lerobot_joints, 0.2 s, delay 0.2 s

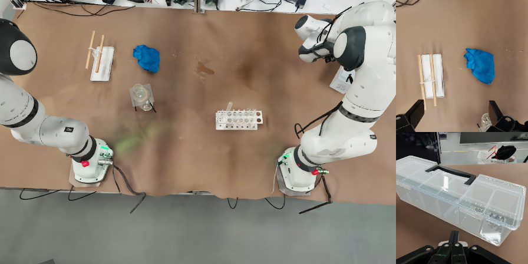R joints 4 26 -10 -117 -60 120 133, 549 -743 113, -9 -80 -60, -100 9 4, 0. L joints -6 4 -5 -89 0 95 -7, 581 422 443, 3 -2 -100, -5 -100 2, 88. Camera -227 -6 1080, 32 0 -95, 4 -100 2
{"right_j1.pos": 3.8, "right_j2.pos": 26.0, "right_j3.pos": -9.7, "right_j4.pos": -117.0, "right_j5.pos": -60.4, "right_j6.pos": 120.4, "right_j7.pos": 133.5, "right_grip.pos": 0, "left_j1.pos": -5.8, "left_j2.pos": 4.2, "left_j3.pos": -5.1, "left_j4.pos": -89.4, "left_j5.pos": 0.2, "left_j6.pos": 95.5, "left_j7.pos": -7.4, "left_grip.pos": 100}

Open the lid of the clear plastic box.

{"right_j1.pos": 4.4, "right_j2.pos": 28.7, "right_j3.pos": -10.1, "right_j4.pos": -115.5, "right_j5.pos": -60.5, "right_j6.pos": 119.5, "right_j7.pos": 136.9, "right_grip.pos": 0, "left_j1.pos": -5.8, "left_j2.pos": 4.2, "left_j3.pos": -5.1, "left_j4.pos": -89.4, "left_j5.pos": 0.2, "left_j6.pos": 95.5, "left_j7.pos": -7.4, "left_grip.pos": 100}
